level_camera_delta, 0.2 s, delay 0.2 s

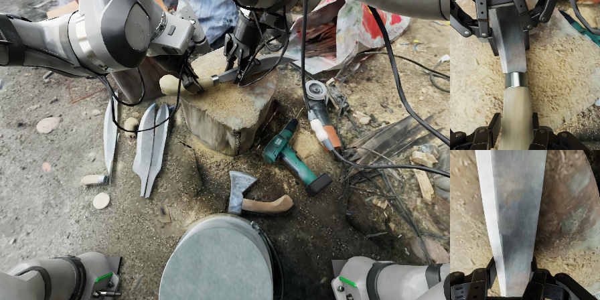R 21 500 487, -30 94 -18, 52 0 -86, 44. L -80 486 437, 35 93 13, 35 0 -94, 42. Camera 711, 0 90 43, 100 0 0

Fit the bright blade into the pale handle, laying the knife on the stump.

R489505503500498503460 L496505504498498503460
